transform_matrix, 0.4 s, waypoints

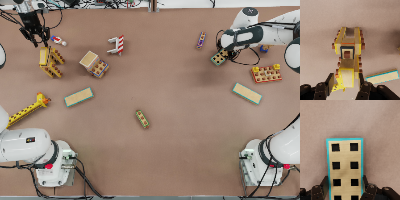R 595 -424 12, 0 1 -100, -78 -62 -1, 64. L 544 614 200, -42 2 -91, 0 -100 -3, 50. Camera -89 23 1038, 35 1 -94, 0 -100 -1
right matrix: 0.624 -0.782 0.003 0.595 -0.782 -0.624 0.010 -0.424 -0.007 -0.009 -1.000 0.012; gripper: 0.064
left matrix: 0.906 0.000 -0.422 0.544 0.012 -1.000 0.024 0.614 -0.422 -0.026 -0.906 0.200; gripper: 0.050

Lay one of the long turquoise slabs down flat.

right matrix: 0.707 -0.708 0.002 0.581 -0.708 -0.707 0.003 -0.399 -0.001 -0.003 -1.000 0.038; gripper: 0.023
left matrix: 0.906 0.000 -0.423 0.544 0.011 -1.000 0.025 0.614 -0.422 -0.028 -0.906 0.200; gripper: 0.049
